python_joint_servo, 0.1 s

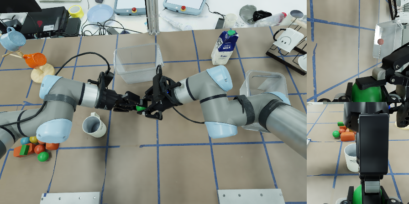R joints 100 -83 122 -143 -37 -74, 419 55 214, -1 82 -58, 100 1 0, 39. L joints -86 -89 -126 -60 34 7, 423 50 212, 0 -82 -57, 1 -57 82, 41. Camera 176 -21 795, 41 4 -91, -2 -100 -5
right.servo_j([1.747, -1.449, 2.134, -2.491, -0.643, -1.300])
right.gripper.move(0.039)
left.servo_j([-1.501, -1.559, -2.201, -1.048, 0.601, 0.118])
left.gripper.move(0.041)

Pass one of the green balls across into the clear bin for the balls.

right.servo_j([1.746, -1.450, 2.135, -2.490, -0.643, -1.301])
right.gripper.move(0.000)
left.servo_j([-1.493, -1.548, -2.194, -1.076, 0.610, 0.131])
left.gripper.move(0.058)
